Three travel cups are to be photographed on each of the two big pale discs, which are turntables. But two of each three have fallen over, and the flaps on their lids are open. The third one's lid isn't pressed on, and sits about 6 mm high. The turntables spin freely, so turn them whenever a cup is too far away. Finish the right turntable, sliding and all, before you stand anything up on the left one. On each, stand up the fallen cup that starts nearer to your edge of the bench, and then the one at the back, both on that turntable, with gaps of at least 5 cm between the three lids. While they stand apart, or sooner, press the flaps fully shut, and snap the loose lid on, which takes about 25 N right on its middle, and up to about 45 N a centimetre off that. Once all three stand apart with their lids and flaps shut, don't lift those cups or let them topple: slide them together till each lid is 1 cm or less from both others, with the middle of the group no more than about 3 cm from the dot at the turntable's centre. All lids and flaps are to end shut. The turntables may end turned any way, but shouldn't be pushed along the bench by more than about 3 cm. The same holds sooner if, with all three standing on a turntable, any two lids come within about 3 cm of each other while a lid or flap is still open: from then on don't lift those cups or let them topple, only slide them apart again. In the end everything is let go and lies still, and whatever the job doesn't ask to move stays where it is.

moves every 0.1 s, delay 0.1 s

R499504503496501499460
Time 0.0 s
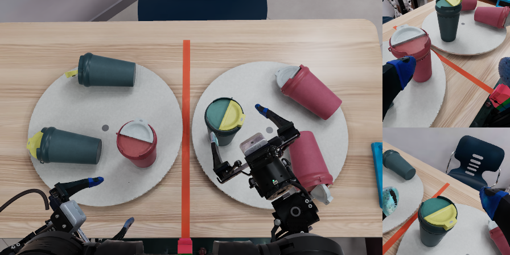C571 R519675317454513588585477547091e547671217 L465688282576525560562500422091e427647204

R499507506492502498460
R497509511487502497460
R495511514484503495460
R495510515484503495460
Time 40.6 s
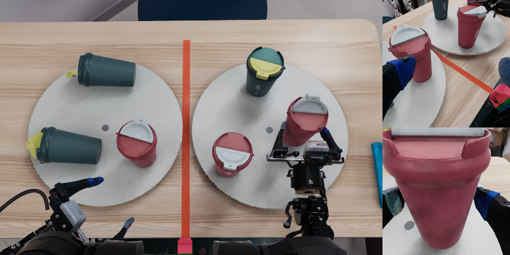C571 R563713329504506600600500496076e556675236 L465688282576525560562500422091e427647204

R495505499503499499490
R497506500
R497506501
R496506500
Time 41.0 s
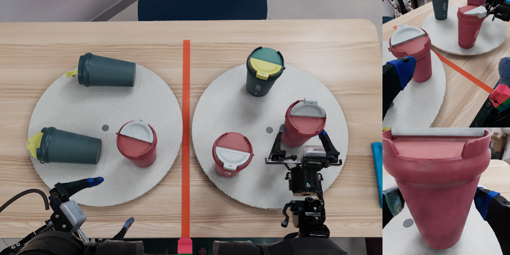C571 R563715329503502600600499497076e554676239 L465688282576525560562500422091e427647204

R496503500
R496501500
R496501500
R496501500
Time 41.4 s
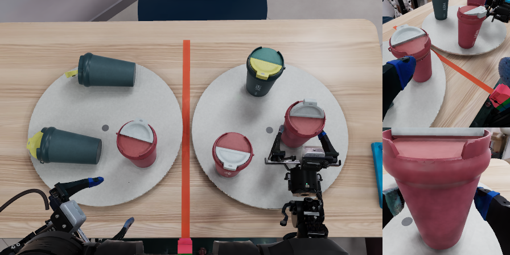C571 R563716329503502600600499497076e554676240 L465688282576525560562500422091e427647204

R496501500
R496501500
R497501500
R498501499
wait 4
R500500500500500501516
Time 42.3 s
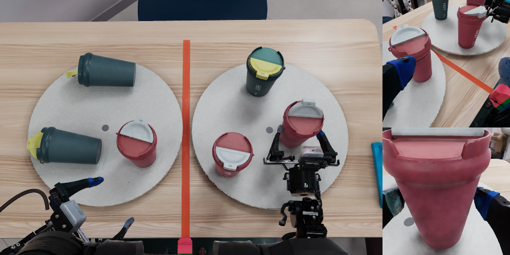C571 R562716329503501600600499497076e554676240 L465688282576525560562500422091e427647204

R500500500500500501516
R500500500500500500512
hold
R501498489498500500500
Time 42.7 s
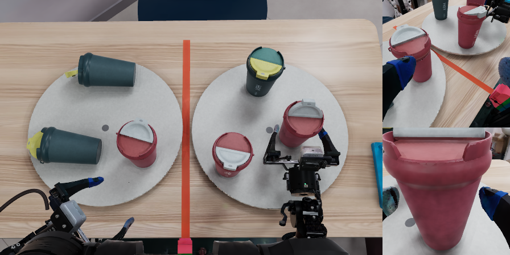C571 R562716329502501600600500498090e554676239 L465688282576525560562500422091e427647204

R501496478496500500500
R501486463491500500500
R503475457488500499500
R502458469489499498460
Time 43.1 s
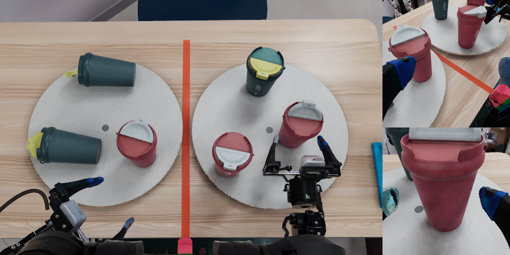C571 R560713319502510600600501498090e557671228 L465688282576525560562500422091e427647204

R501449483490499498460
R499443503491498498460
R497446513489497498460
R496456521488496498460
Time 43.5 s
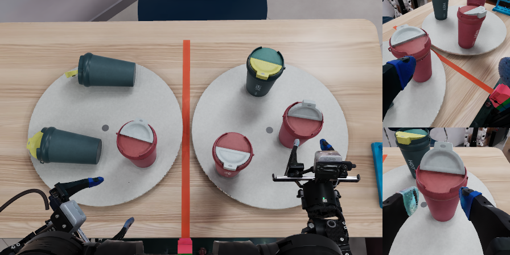C571 R561695315501527596600498499037e567658217 L465688282576525560562500422091e427647204

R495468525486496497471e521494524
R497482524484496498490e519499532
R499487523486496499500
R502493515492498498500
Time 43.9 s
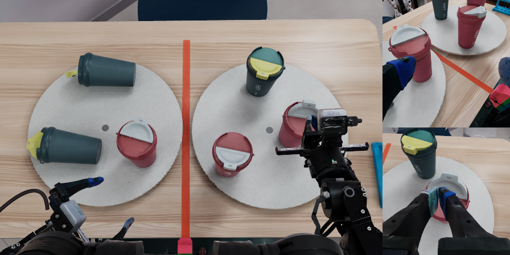C571 R559686323496549587600498506000e576655225 L465688282576525560562500422091e427647204

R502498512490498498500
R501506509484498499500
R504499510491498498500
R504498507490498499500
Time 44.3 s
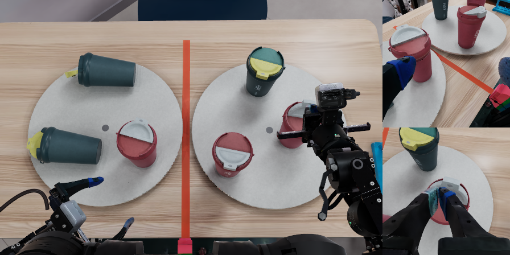C571 R559685327494563578599497510000e580653236 L465688282576525560562500422091e427647204

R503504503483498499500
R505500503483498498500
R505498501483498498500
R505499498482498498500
